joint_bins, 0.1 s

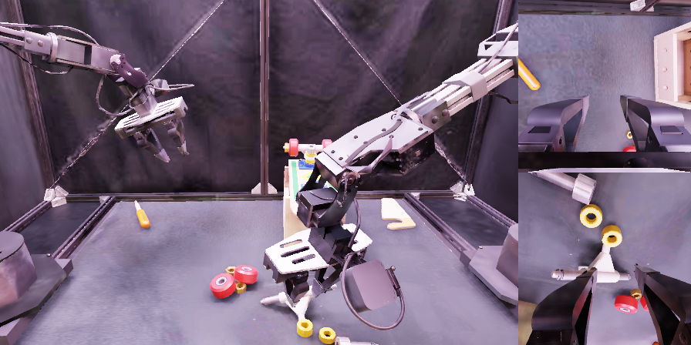R joints 16 19 9 -13 59 -95, -64 -42 66, 18 9 -98, -44 90 0, 35. L joints 45 -17 32 -2 46 -39, 245 202 196, 32 -38 -87, -15 -92 35, 36. Camera -467 43 409, 94 -4 -34, -4 -100 0

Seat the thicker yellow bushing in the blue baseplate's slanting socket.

128 129 128 128 127 128 160 128 128 128 128 128 128 153
